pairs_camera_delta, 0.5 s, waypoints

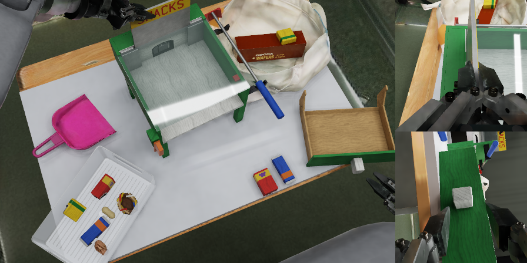R 411 110 970, -71 -65 27, 1 -39 -92, 43. L -97 -247 884, 66 -6 75, 46 82 -34, 5. Camera 979, 0 -39 -92

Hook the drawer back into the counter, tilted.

R: position x=-6 y=-7 z=+4 rotation rx=+0.5 ry=+0.3 rz=-0.1 grip=+1 | L: position x=-1 y=+4 z=+5 rotation rx=+0.2 ry=+0.9 rz=-0.4 grip=-5
